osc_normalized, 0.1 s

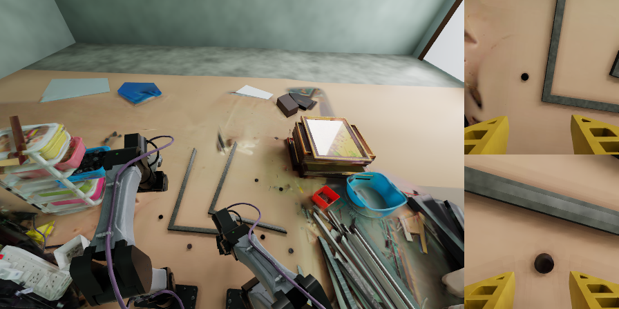R 173 -49 43, 29 9 -95, 26 -97 -1, 36. L 279 223 240, 33 5 -94, 14 -99 -1, 41. Camera -101 -66 813, 70 4 -71, 6 -100 1

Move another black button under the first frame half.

[-0.002, -0.002, -0.038, -0.002, 0.003, 0.000, 0.21, 0.000, 0.000, 0.000, 0.000, 0.000, 0.000, 0.10]
